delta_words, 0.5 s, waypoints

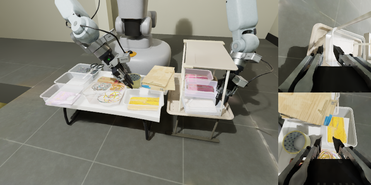R -40 374 588, 57 82 -7, -8 -3 -100, 34. L 371 455 532, -35 82 -46, -92 -39 3, 28. Camera 450, -1 58 81, 100 1 0

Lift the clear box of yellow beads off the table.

R right 28 down 46 near 4 tipnear 1 open 1 L right 18 down 2 away 10 cw 2 tipright 4 close 16
